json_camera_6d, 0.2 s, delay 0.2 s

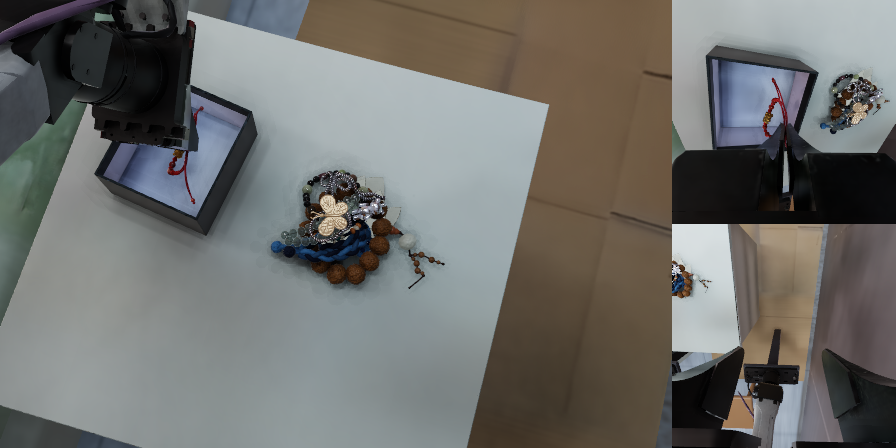R 294 67 449, 11 -21 97, 97 25 -6, 87. L -132 -78 709, 31 0 95, 94 13 -31, 2. Camera 755, 0 -26 -97
{"right": {"position": [0.294, 0.067, 0.449], "rotation": [0.230, -0.945, -0.233, 0.967, 0.250, -0.058], "gripper": 0.087}, "left": {"position": [-0.132, -0.078, 0.709], "rotation": [0.121, -0.992, -0.036, 0.943, 0.126, -0.307], "gripper": 0.002}}

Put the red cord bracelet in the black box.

{"right": {"position": [0.294, 0.067, 0.449], "rotation": [0.230, -0.945, -0.233, 0.967, 0.250, -0.058], "gripper": 0.087}, "left": {"position": [-0.123, -0.067, 0.744], "rotation": [0.409, -0.912, -0.042, 0.838, 0.393, -0.379], "gripper": 0.000}}
